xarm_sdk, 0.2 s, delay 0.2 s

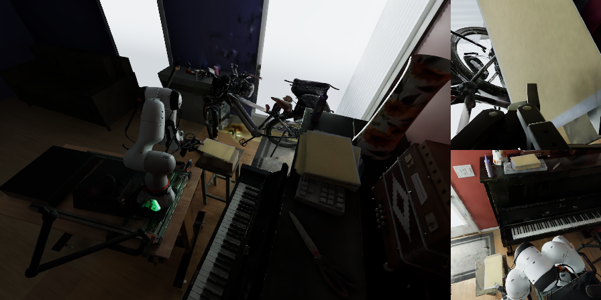R 526 -61 15, 48 -75 -46, -25 39 -89, 40. Camera -556 -518 1102, 69 17 -70, 23 -97 0
arm.set_servo_cartesian([526.2, -61.4, 15.4, -117.4, 0.1, -147.4])
arm.set_gripper_position(386)

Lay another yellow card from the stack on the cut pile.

arm.set_servo_cartesian([530.0, -68.6, 51.0, -104.2, 0.0, -147.8])
arm.set_gripper_position(3)
